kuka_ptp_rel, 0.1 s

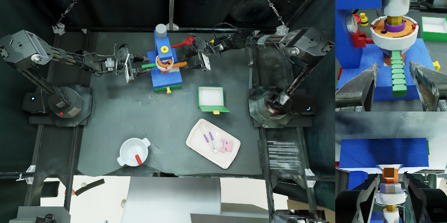R joints -45 10 36 87 43 -123, 187 -66 87, -16 81 -56, -98 -18 1, 39. L joints 36 3 62 28 -53 -12, 161 99 117, 20 -95 -25, -98 -21 1, 41. Camera -300 20 983, 27 -1 -96, 1 -100 1

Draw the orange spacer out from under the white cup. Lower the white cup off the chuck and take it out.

R: PTP_REL {A1 0.20, A2 0.28, A3 -0.11, A4 0.33, A5 -0.16, A6 -0.25}
R: GRIP(39.9)
L: PTP_REL {A1 -0.22, A2 0.40, A3 -0.44, A4 -0.23, A5 0.08, A6 0.07}
L: GRIP(40.0)
